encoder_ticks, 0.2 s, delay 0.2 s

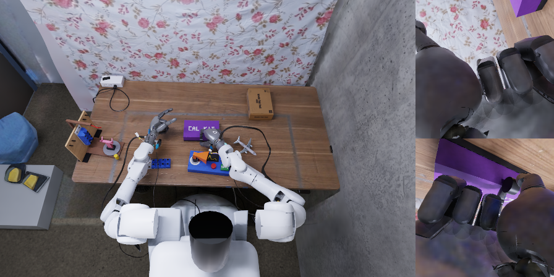R joints -37 -37 -55 -111 -36 -32 9, 544 27 61, 17 34 -93, -99 5 -16, 22, tips -56 -148 228, -56 -179 230, -21 -142 134, -1 -145 130, 17 -146 120. L joints 50 33 23 -79 -39 -12 -2, 631 174 160, 27 -96 -1, 86 24 -45, 95, tips -89 115 213, -94 232 210, -35 150 115, -16 152 116, 7 158 113. Camera -142 16 1306, 49 -2 -87, 0 -100 2
1629,1625,1420,783,1640,1685,2151,22,-56,-148,228,-56,-179,230,-21,-142,134,-1,-145,130,17,-146,120,2616,2422,2304,1155,1602,1908,2020,95,-89,115,213,-94,232,210,-35,150,115,-16,152,116,7,158,113

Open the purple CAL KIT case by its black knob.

1699,1633,1444,768,1655,1671,2235,0,-56,-148,228,-56,-179,230,-21,-142,134,-1,-145,130,17,-146,120,2616,2422,2304,1155,1602,1908,2020,95,-89,115,213,-94,232,210,-35,150,115,-16,152,116,7,158,113
